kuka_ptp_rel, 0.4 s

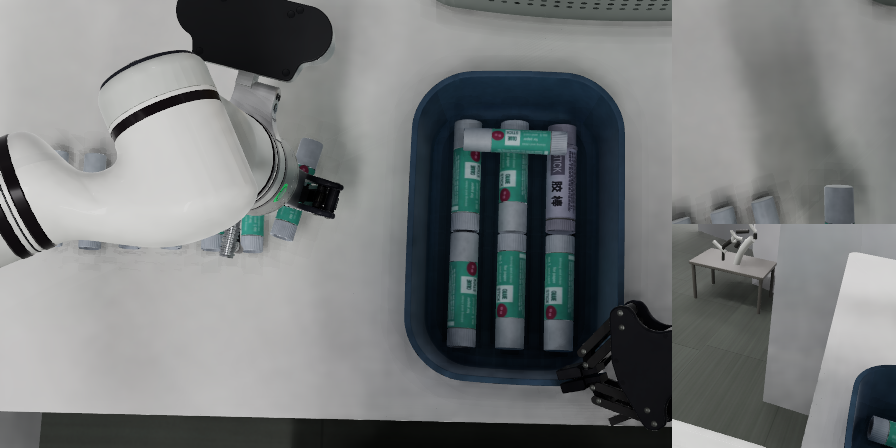R joints 9 98 -115 -68 -81 -74 59, 175 -82 64, -15 81 -57, 95 28 14, 3. L joints -49 -96 136 89 128 79 -230, 316 131 64, 11 -3 -99, -29 -96 -1, 18. Camera 140 -2 903, 18 12 -98, 2 -99 -12

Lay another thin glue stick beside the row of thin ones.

R: GRIP(0.0)
L: PTP_REL {A1 4.04, A2 -4.24, A3 -1.14, A4 -2.90, A5 6.49, A6 -0.14, A7 -7.14}
L: GRIP(0.0)
